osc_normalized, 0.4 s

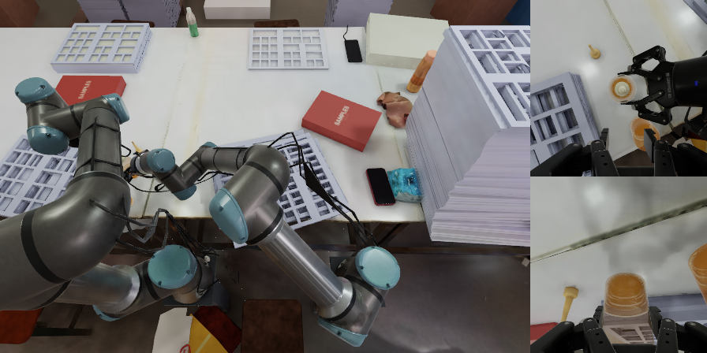R 402 559 73, 32 70 -64, -91 41 0, 59. L 351 592 204, 0 0 -100, -51 -86 0, 48. Camera -171 19 984, 51 1 -86, 1 -100 -1

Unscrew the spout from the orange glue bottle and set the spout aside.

[0.001, 0.003, -0.038, 0.000, 0.000, 0.000, 0.54, 0.000, 0.000, 0.000, 0.000, 0.000, 0.000, -0.10]
